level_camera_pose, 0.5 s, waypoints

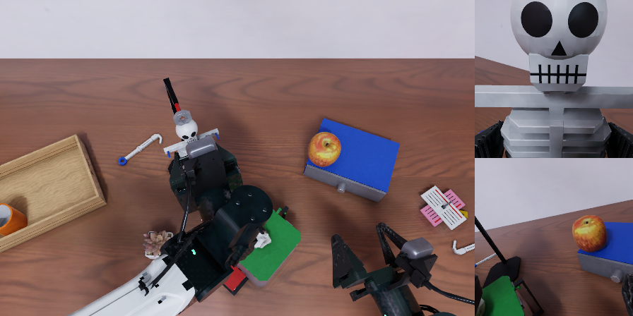R 198 618 160, -33 6 94, 89 34 29, 96. L -77 557 288, -36 13 93, 93 -6 36, 54. Camera 803, -1 90 44, 100 1 0
R549655290467506594589534529096 L481639322464513593593494536054

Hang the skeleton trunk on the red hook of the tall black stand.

L480644322463514592593501537042
